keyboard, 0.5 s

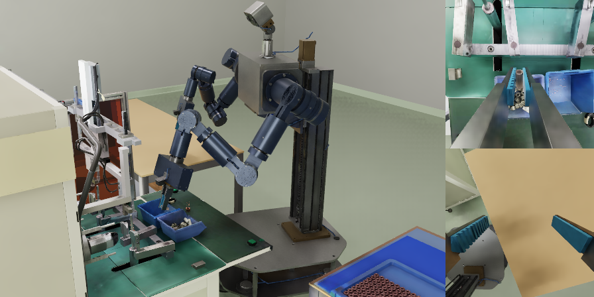R -221 797 2458, -29 95 -9, -25 2 97, 92. L -203 783 1578, -28 94 -19, -59 -1 81, 10. Base. Camera 917, 0 34 94, 100 0 0

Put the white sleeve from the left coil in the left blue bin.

L> d15 f50 w41 i10 q1 l14 x5
